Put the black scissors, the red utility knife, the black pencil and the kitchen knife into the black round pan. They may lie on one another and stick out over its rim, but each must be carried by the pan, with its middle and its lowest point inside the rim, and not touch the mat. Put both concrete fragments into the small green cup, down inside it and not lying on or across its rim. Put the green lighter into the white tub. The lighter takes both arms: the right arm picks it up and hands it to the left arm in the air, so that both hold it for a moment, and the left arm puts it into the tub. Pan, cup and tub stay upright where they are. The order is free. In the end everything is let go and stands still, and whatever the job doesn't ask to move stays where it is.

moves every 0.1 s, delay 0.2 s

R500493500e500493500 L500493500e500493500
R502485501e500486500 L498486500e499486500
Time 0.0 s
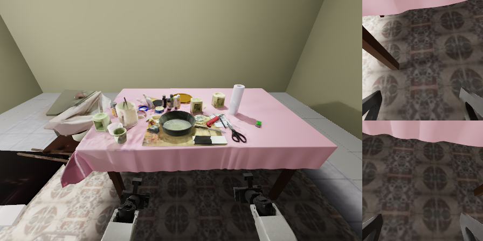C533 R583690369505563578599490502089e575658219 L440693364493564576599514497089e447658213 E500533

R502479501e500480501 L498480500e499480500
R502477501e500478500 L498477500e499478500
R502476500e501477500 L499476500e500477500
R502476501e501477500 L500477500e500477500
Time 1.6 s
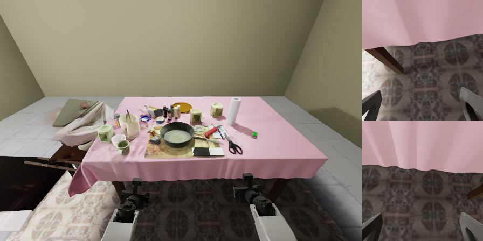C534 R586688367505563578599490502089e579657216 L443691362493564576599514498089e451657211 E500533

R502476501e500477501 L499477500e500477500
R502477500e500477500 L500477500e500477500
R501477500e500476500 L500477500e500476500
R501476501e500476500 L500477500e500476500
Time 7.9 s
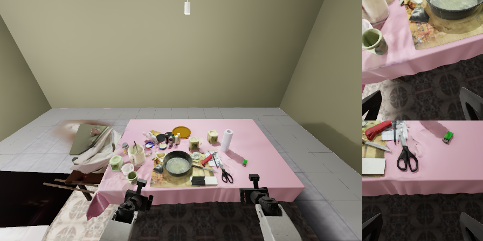C534 R594692363509567574600492495089e579659215 L449696358508568573596513477089e440657210 E500533

R535513479493513505500 L514512504493534505500e443472539
R534513479492513505500 L512512504493535506500e450471545
R533514479492512506500e496498505 L509510506494534506500e460471549
R533513480492512506500e525497498 L508507509494532506500e473474549
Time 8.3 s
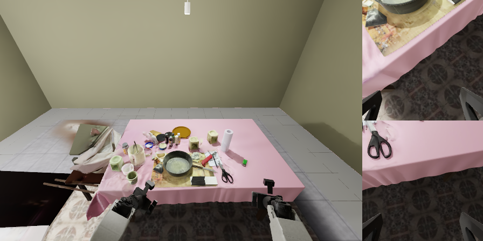C534 R610697355518575564597496478089e577660215 L460702357534575557578510439089e421650219 E500533

R536511482493513505500 L509505509495529505500
R529506487495507502500 L505501509497519504500
R537507483493509501500e544492494 L509503508497521503500
R536511480492511502500e539491495 L513506506496526503500
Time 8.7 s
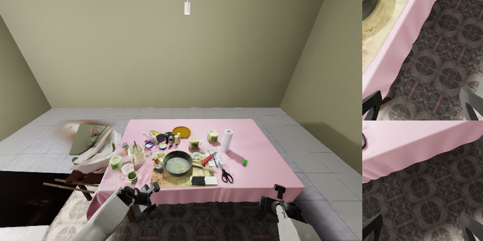C534 R620702350520582554593502463089e583659215 L465707357549581533547507412089e411642236 E500533

R532512481493510504500 L516512503493529504500
R530506486495508502500 L511503510496522503500
R521503490496506501500e518494500 L512498512498517501500
R505502497e513495499 L507497509500508501500
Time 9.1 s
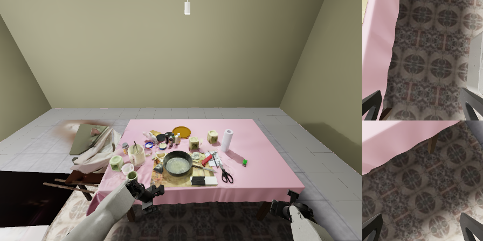C534 R634706342524587543586501450089e595657214 L470713355553584508515500401089e413638249 E500533

R502500499 L503497505
R502498499
L498501498
L498501498
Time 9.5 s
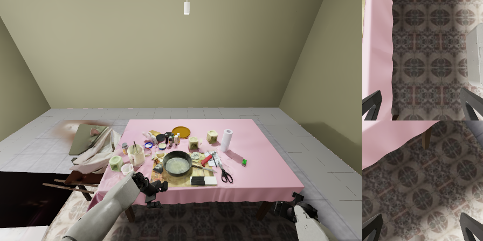C534 R637708341524589539585501447089e599656214 L473710359554584502504500400089e416637257 E500533

L499500499
L499500499
hold
hold
